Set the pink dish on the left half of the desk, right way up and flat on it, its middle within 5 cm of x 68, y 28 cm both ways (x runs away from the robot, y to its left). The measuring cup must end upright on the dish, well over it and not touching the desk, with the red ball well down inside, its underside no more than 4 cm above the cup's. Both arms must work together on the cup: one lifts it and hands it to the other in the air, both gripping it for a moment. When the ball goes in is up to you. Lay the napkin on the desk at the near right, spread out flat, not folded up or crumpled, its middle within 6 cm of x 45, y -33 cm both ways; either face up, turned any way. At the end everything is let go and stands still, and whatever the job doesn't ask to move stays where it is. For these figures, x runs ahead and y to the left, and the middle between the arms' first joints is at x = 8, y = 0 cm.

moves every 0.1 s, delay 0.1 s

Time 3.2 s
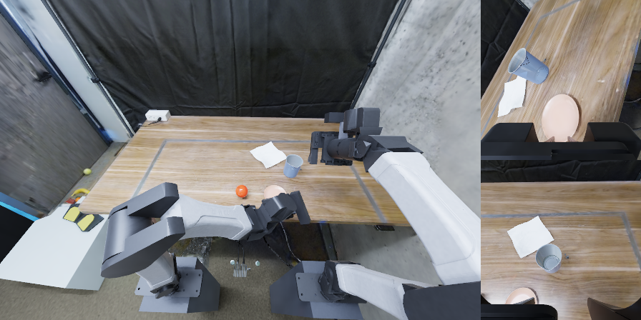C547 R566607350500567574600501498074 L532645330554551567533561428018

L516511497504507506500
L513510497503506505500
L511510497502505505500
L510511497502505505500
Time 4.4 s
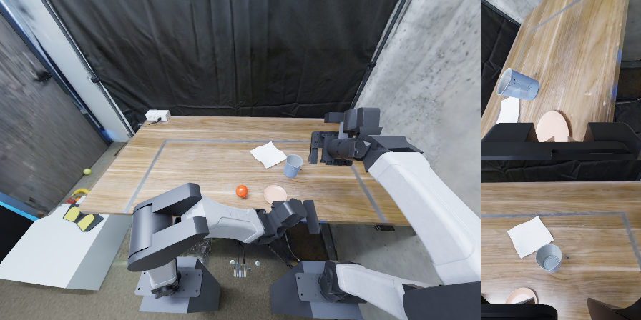C547 R566607350500567574600501498074 L539647329558550565523566429018

L501510498500502504500
L501511497499502504500
L501511497499502504500
L500512497499502504500
L500512497499501504500
L500512497499501504500
L500512497499501504500
L499512497499501504500
L499513497499501504500
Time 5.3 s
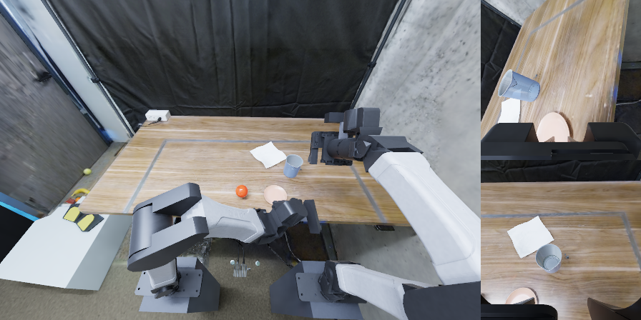C547 R566607350500567574600501498074 L540647329558549565523566429018

L499512497499501504500
L498509498500501503500
L498508498500501503500
L498508498500501503500
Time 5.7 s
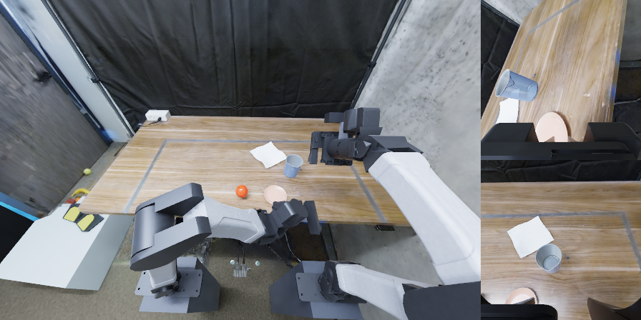C547 R566607350500567574600501498074 L540648329558550565522566429018

L498508498500501503500
L498508498500501503500
L498508498500501503500
L498508499
L498506499
L498504499
L498503499
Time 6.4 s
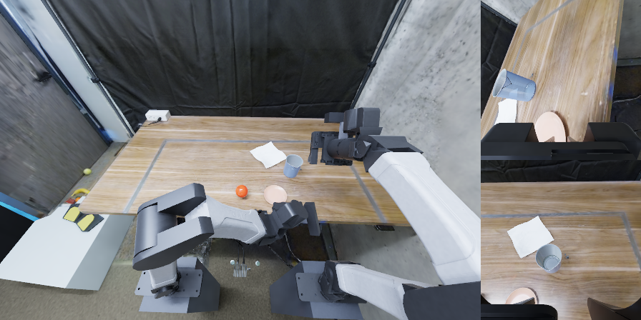C547 R566607350500567574600501498074 L540649328557551564521567429018

L498503499
L501506503
L503509507
L506512511
L508510513
L508505513
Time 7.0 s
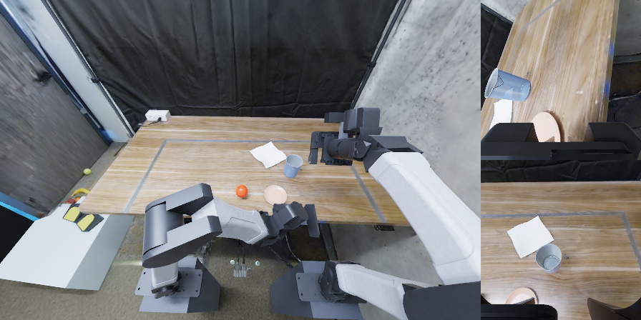C547 R566607350500567574600501498074 L541654329556553563518567428018

L507502512
L506501508
L505502506
L503502505
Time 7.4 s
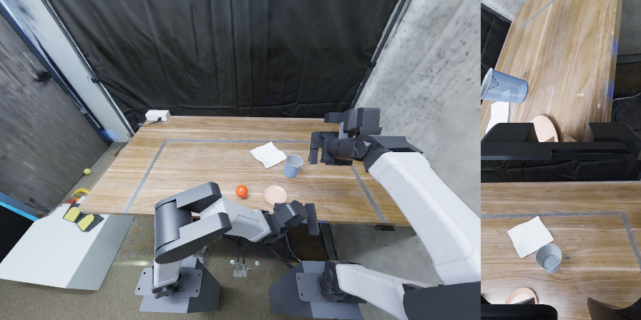C547 R566607350500567574600501498074 L542656331557553564518567428018

L502503505
L502504505
L500506504
L499508504
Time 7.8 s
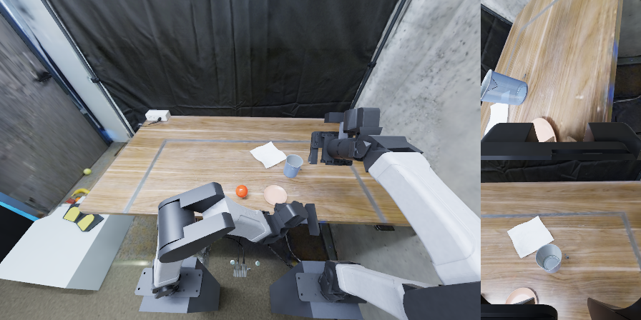C547 R566607350500567574600501498074 L543656331558551564520567429018

L497510504
L493510506
L488510508
L484510510
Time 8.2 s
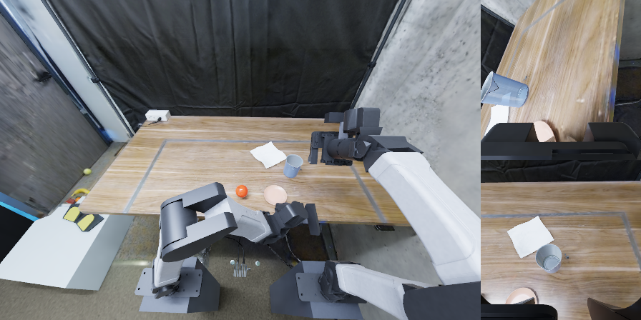C547 R566607350500567574600501498074 L544656332559549564521567429018

L481510510498499502500
L478510510498499503500
L475511511498499504500
L476510510498498505500
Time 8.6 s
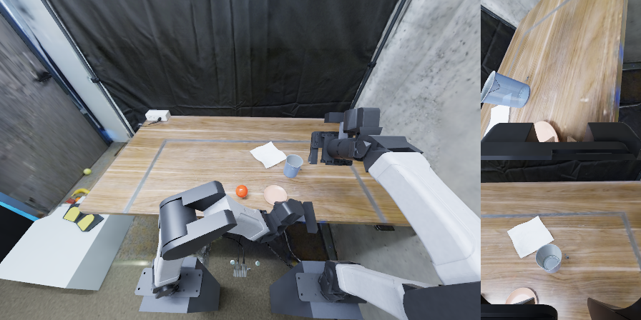C547 R566607350500567574600501498074 L543656334562548563521567429018

L477511509498497506500
L480512504498497506482
L482514500498497506482
L484513499498498505494
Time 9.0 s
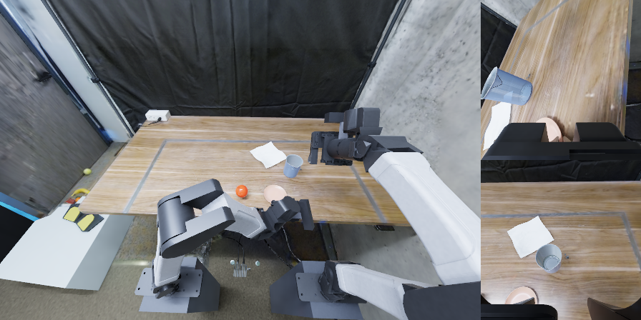C547 R566607350500567574600501498074 L542656336561548563521567429005

L485513498498498505495
L486513498498498505495
L486513498498498505495
L485503499498498505495
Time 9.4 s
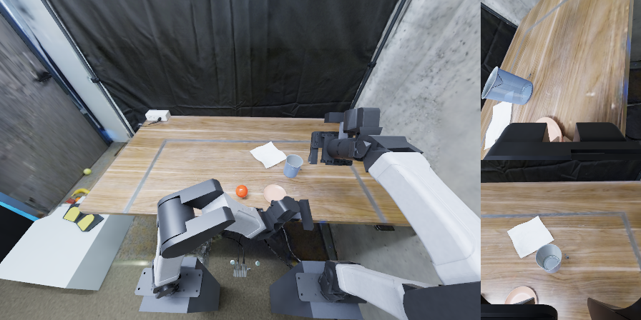C547 R566607350500567574600501498074 L541656336561547564521567429005

L485493500497498505495
L485482499497498505495
L486471498497498504495
L491457493498498502496
L495448488
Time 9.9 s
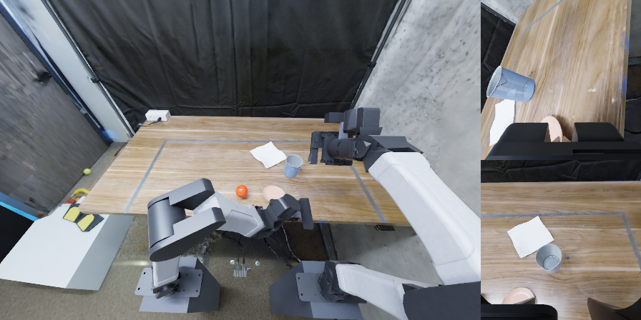C547 R566607350500567574600501498074 L539650335559551563519567428003

L496453488
L496463489
L492481493498497502498
L489493497498497503498
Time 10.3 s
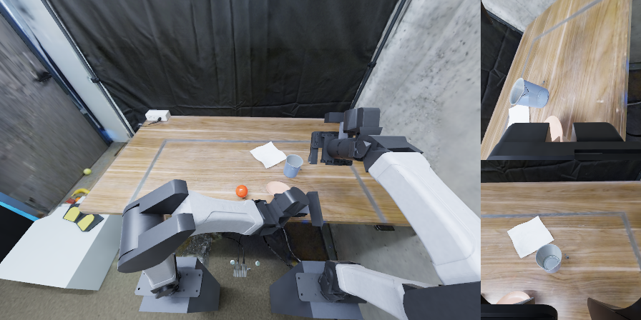C547 R566607350500567574600501498074 L541638332560549563519567429003

L489497499498497502498
L492494500499497500498
L494491501
L495491501500497499498
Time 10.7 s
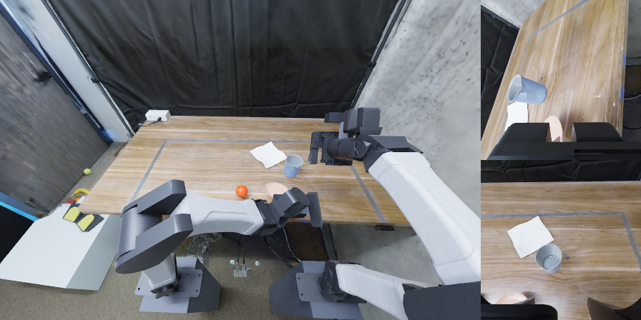C547 R566607350500567574600501498074 L539639331558552562517567428003

L495490501
L496490501500497498498
L496490501500498498498
L497489501500498498498
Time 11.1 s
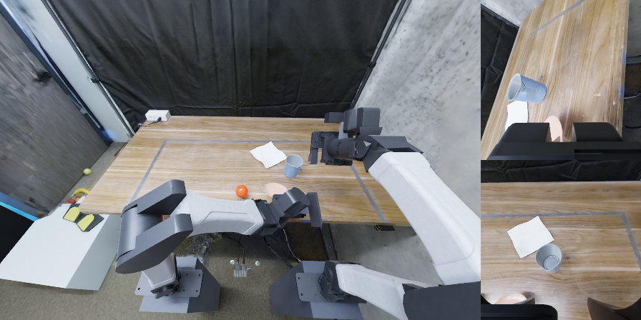C547 R566607350500567574600501498074 L539640331557553563517567428002

L497489501500498498498
L497489501500498498498
L497489501500498498498
L497489501500498498498
L497489501500498497498
L499489501501498497498
L500493502
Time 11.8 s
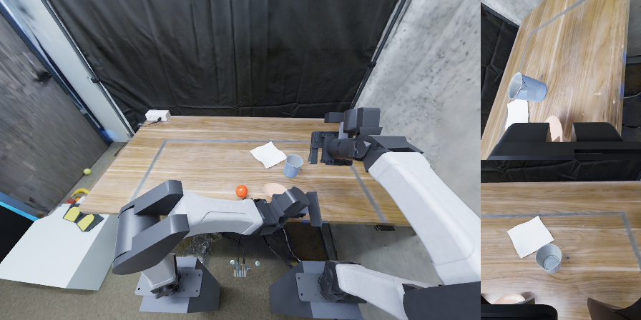C547 R566607350500567574600501498074 L538638331557552563519567428002

L500497502
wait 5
L494498506
L488496511500498500498
L478494519500496500498
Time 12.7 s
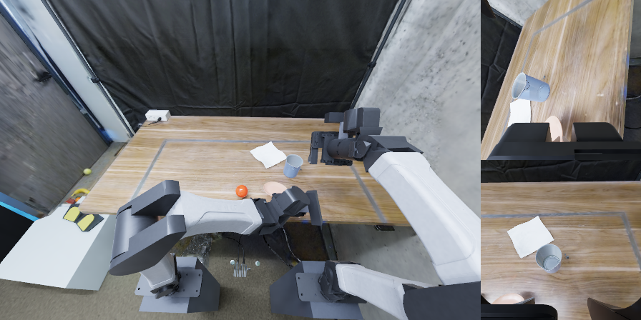C547 R566607350500567574600501498074 L538637332557551564520567429002

L469495525500495500498
L465498526499496501498
L462503524499497503498
L463506523498498504498
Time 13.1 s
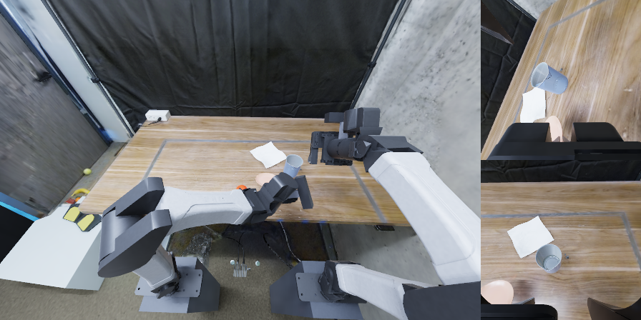C547 R566607350500567574600501498074 L528631343553548570530567432002

L463508522498498505498
L473509514498500505498
L473510513498500505498
L471509514498500505498
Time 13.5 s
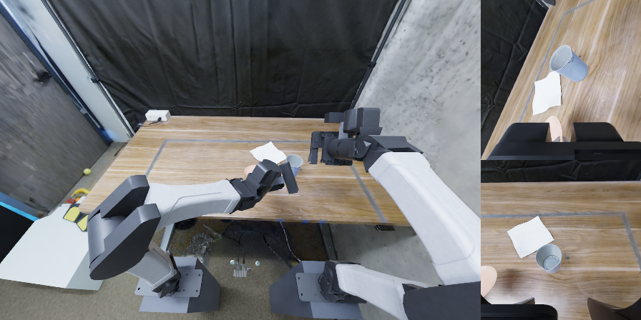C547 R566607350500567574600501498074 L519629351548548574534567434002

L466509518497499505498
L470509515497500505498
L471509514497500504498
L472509515497500504498
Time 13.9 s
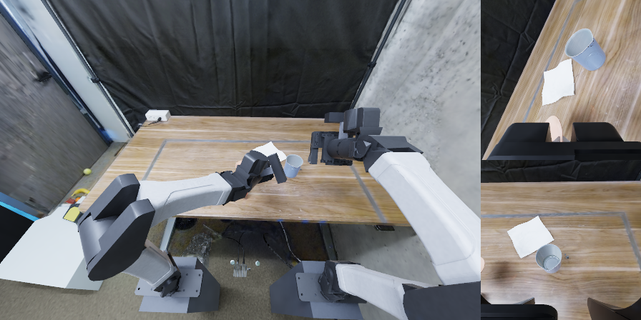C547 R566607350500567574600501498074 L509628359543548576537567436002

L468508519498499504498
L474508514498500504498
L475509515498500503498
L475510517498500503498
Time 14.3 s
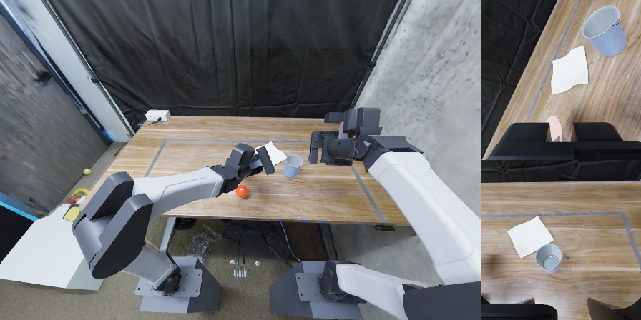C547 R566607350500567574600501498074 L499628366538549578540567438002

L471511522498499503498
L478510517
L480514519499500502498
L480518522499500502498
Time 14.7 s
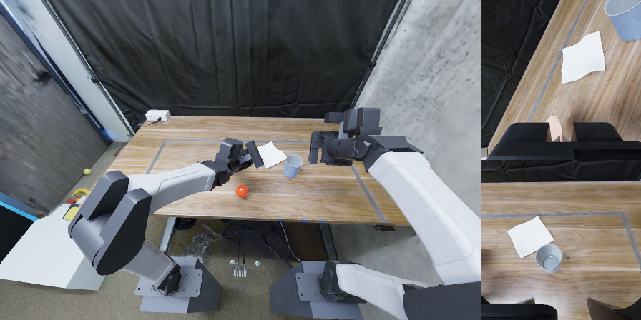C547 R566607350500567574600501498074 L490628372534550580543567440002

L476521527499499502498
L480518523
L482516523500500501498
L482514525501500501498
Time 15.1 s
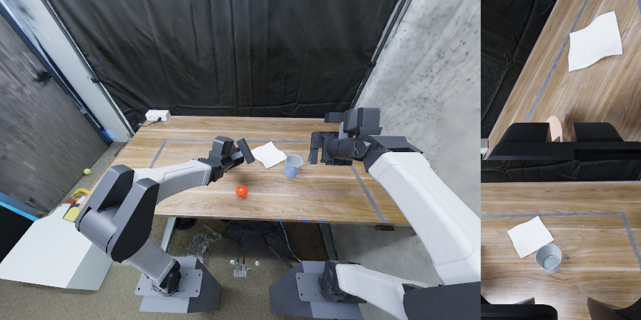C547 R566607350500567574600501498074 L481633378529552580545567441002

L478516530501499500498
L481516525
L480517524500499501498
L480518525500499501498
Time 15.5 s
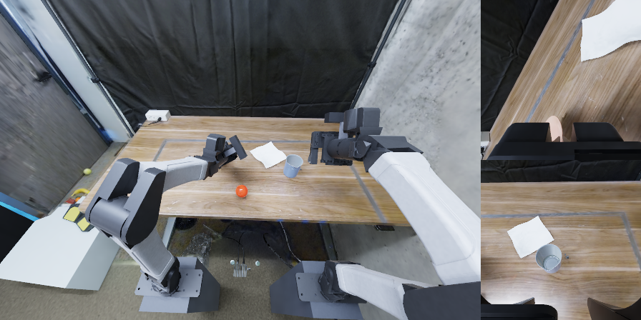C547 R566607350500567574600501498074 L473636385525552582548567443002

L477519530501499501498
L481517524
L479518523500499501498
L479518525500499501498
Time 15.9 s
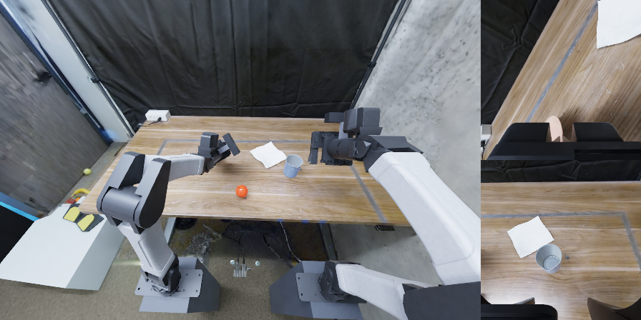C547 R566607350500567574600501498074 L464640392521552583551567446002

L475519531501498501498
L479518523
L479522521500500501498
L482524520500501501498
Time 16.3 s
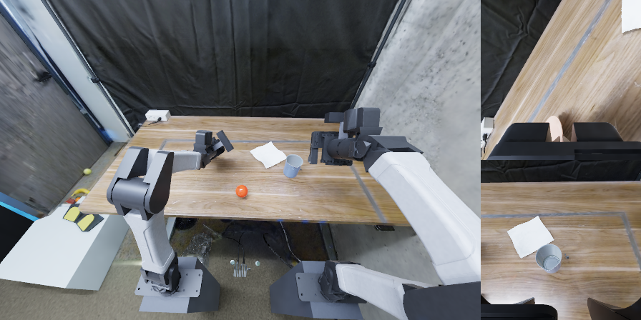C547 R566607350500567574600501498074 L456643400516551584554567449002

L483525523
L487521516500501501498
L490521512
L494520510500503501498
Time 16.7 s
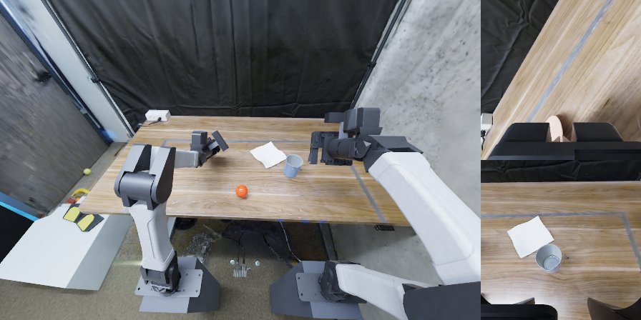C547 R566607350500567574600501498074 L451648405514552584555567450002

L494520512500504501498
L493522510500503501498
L493521508
L496519507
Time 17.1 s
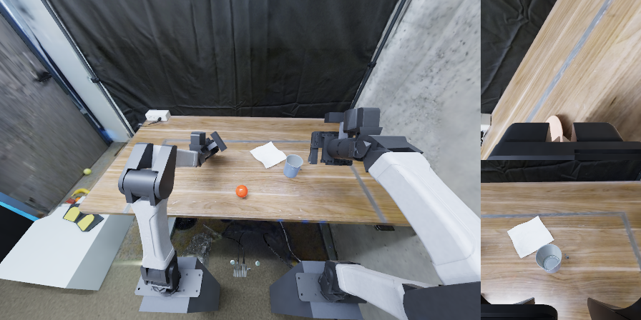C547 R566607350500567574600501498074 L449651407515551585555567450002

L499518506500503501498
L500519504499503500498
L499522503499503500498
L499522502498503500498
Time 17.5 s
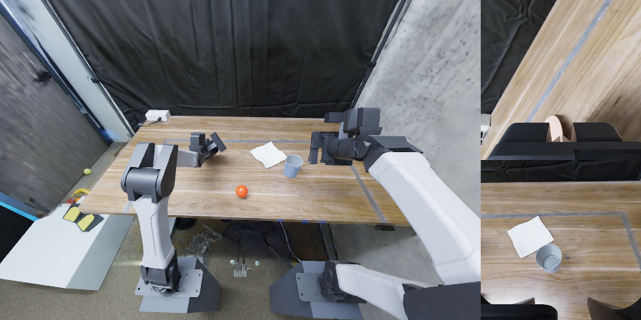C547 R566607350500567574600501498074 L449652409516550585554568450002

L499521500498503501498
L500520499497502501498
L500520498497502501514
L500520498497502501514
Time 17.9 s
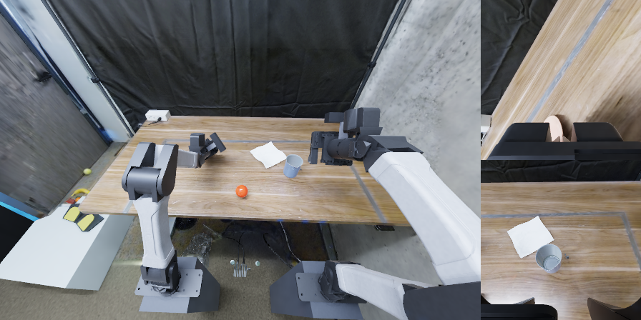C547 R566607350500567574600501498074 L449652409516549586554568451003

L500520498497502501513
L500520498497502501500
L500519498497502501500
L500517498497502501500
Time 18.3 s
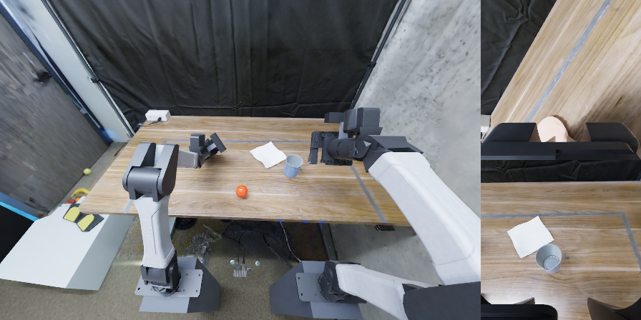C547 R566607350500567574600501498074 L449654409516550585554568450016

L500511498
L499505499
L499505499
L499505499
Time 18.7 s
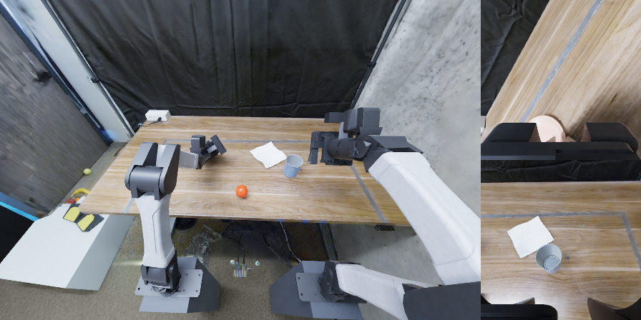C547 R566607350500567574600501498074 L449656409516551584553568449016

L499505499
L500505499
L499505499
L499505499
L499505499
L500504499
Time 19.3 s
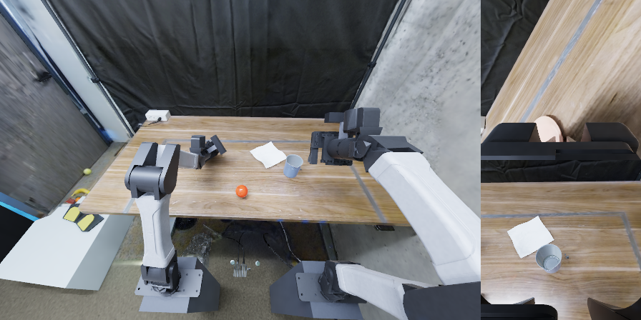C547 R566607350500567574600501498074 L449656409517551584553567449016

L500504499
L500504499
L500503499
L500503499
L500503499
L500503499
L500503499
L500503499
L500503499
L500503499
L499503498
L499503498
L499503498
L499503498
L499503498
L500503498
R499503501502499500500 L504501494
R499505502504498500500 L509500489
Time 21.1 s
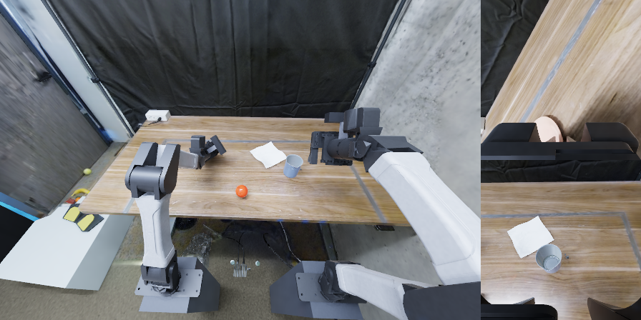C547 R566607350500567574600501498074 L449656409517551584553568448016

R498513506510495501500 L513494485
R496519508515493502500 L516488481
R494522511518491502500 L520476476496500499500
R494516516521490502500 L522464474496499497500
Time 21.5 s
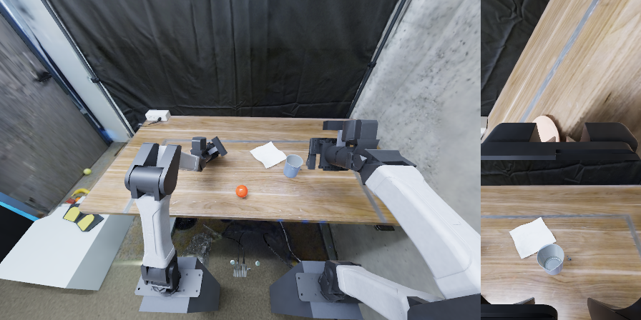C547 R565615349496561579600503503074 L451656406517551584551568448015

R495506519521491501500 L518459478498499497500
R495501520522491501500 L518461474496497495540
R495500519522491501500 L519471466493495493540
R495503516521491501500 L521481460490494492540
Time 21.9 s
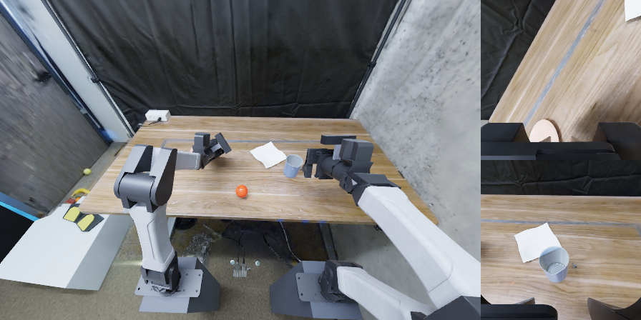C547 R564621353489547587599503510074 L457646400519553583554565446051

R495505514520491501500 L524487455487494491523
R494505514520491501500 L524488454487494490510
R494504514521491501500 L523488452486493490500
R495500512516493500500 L514489463490494492500
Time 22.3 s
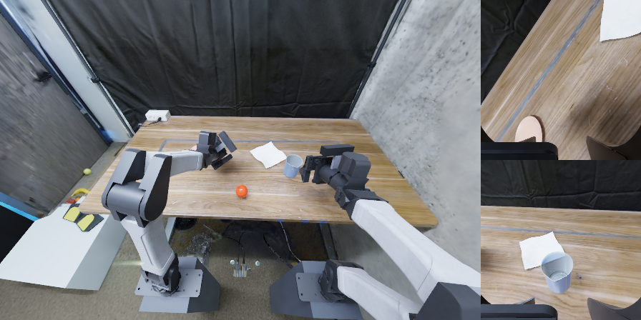C547 R563625355483533593598503517074 L466643389522560577560554441073

R496502511515493500500 L515489463490494492500
R496502511516493500500 L516490460489493492500
R497509510516492500500 L520489453487493491500
R497509506512494500500 L517488463491494493500
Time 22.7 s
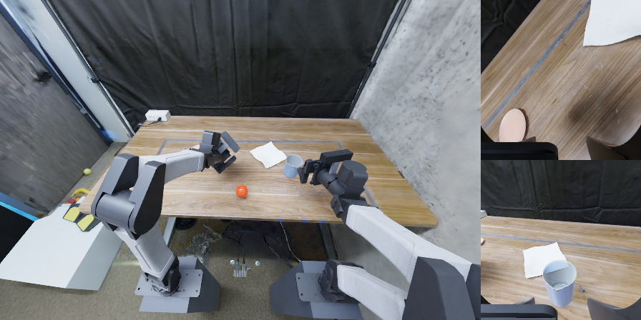C547 R562628358477521595597502523074 L471642379523567571566543438073

R496502505511495500500 L516487462491494492500
R496493505511495500500 L515489460490493492500
R497496504510496500500 L519488454488493491500
R499502501506497500500 L515488463491494493500
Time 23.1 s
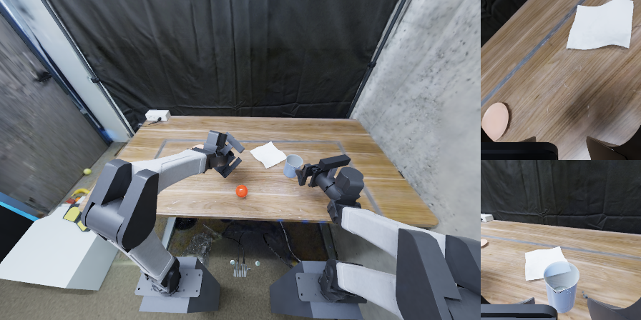C547 R561628360474513596596499527074 L477640370526571565571532437073

R499505498503498500500 L516488462490494492500
R499503498 L516488460490493492500
R499503498 L520485455488493491500
R499506497 L517484464492495492500
